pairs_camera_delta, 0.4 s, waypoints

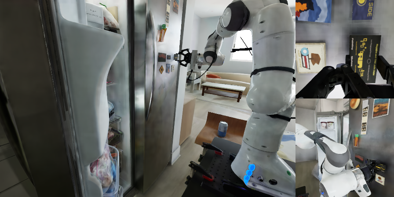R 238 -337 1161, -84 -21 51, 5 -95 -31, 47. Camera 1241, 3 -95 -30

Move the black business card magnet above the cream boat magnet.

position x=-11 y=-1 z=+15 rotation rx=-1.4 ry=-0.3 rz=-1.1 grip=-16
